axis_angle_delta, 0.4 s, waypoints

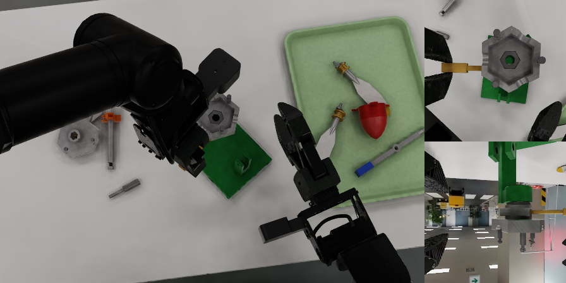R 478 -97 145, 95 31 0, 0 0 100, 60. L 396 77 155, -3 -4 -100, -71 -70 5, 15. Camera 151 55 1082, 28 -3 -96, -10 -99 0

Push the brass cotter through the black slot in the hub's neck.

right position: 0.0 0.0 0.0; rotation: 0.76 0.52 0.40 0.1; gripper: 6.0
left position: 1.4 -1.4 0.0; rotation: 0.29 -0.94 0.17 0.1; gripper: 0.0
